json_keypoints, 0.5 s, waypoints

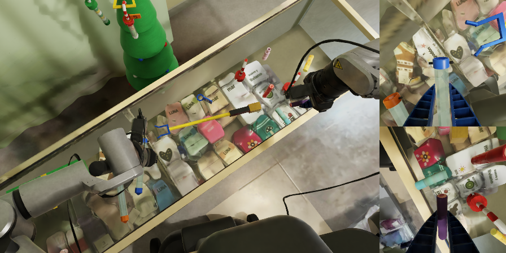R 388 -411 58, 2 11 -99, 100 -4 1, 15. L 358 150 15, 17 -5 -98, -31 -95 -1, 22. Camera 186 31 910, 25 -6 -97, -25 -97 0
{"right": {"points": [385.6, -424.8, 177.6, 370.1, -410.5, 58.1, 405.1, -412.0, 58.6]}, "left": {"points": [337.1, 156.4, 133.0, 351.0, 130.6, 14.8, 364.1, 170.2, 15.0]}}

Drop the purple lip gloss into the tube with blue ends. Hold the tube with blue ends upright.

{"right": {"points": [343.3, -328.8, 261.8, 352.1, -254.2, 167.7, 371.7, -257.5, 169.1]}, "left": {"points": [337.3, 156.7, 132.9, 354.6, 141.2, 14.8, 360.8, 160.2, 14.9]}}
